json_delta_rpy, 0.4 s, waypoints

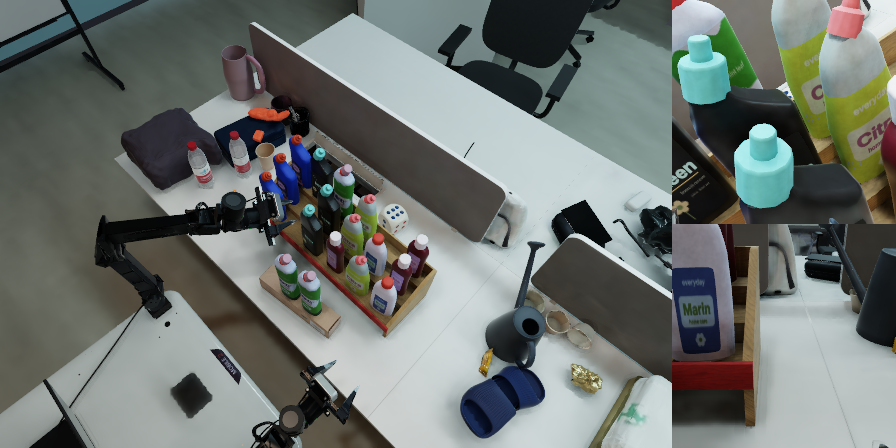R 249 -309 175, 100 -3 -3, -3 -100 2, 88. L 433 101 332, 89 -34 -31, -44 -82 -38, 57. Camera 46 -476 1364, 37 37 -85, 71 -70 1

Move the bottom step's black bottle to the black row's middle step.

{"right": {"position": {"x": 0.0, "y": 0.0, "z": 0.1}}, "left": {"position": {"x": 53.2, "y": -19.6, "z": -21.7}, "rotation": {"roll": -0.6, "pitch": -0.5, "yaw": 0.6}, "grip": 0.65}}
